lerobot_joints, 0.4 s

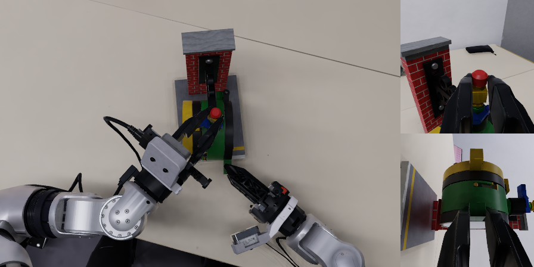R joints -10 -47 24 -3 -61 -38 -25, 247 -58 96, 49 87 2, -1 -2 100, 14. L joints -45 41 -50 -45 -56 23 54, 297 -18 211, 86 -51 0, -51 -86 -1, 14. Camera 142 -30 848, 20 4 -98, 18 -98 0
{"right_j1.pos": -10.2, "right_j2.pos": -46.9, "right_j3.pos": 23.7, "right_j4.pos": -2.6, "right_j5.pos": -60.7, "right_j6.pos": -38.1, "right_j7.pos": -24.6, "right_grip.pos": 17, "left_j1.pos": -44.7, "left_j2.pos": 41.3, "left_j3.pos": -49.9, "left_j4.pos": -44.8, "left_j5.pos": -56.4, "left_j6.pos": 22.8, "left_j7.pos": 53.8, "left_grip.pos": 17}

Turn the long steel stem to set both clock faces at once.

{"right_j1.pos": -10.2, "right_j2.pos": -46.9, "right_j3.pos": 23.7, "right_j4.pos": -2.6, "right_j5.pos": -60.7, "right_j6.pos": -38.0, "right_j7.pos": -24.6, "right_grip.pos": 0, "left_j1.pos": -42.5, "left_j2.pos": 56.1, "left_j3.pos": -43.3, "left_j4.pos": -35.0, "left_j5.pos": -61.3, "left_j6.pos": 9.8, "left_j7.pos": 14.5, "left_grip.pos": 0}
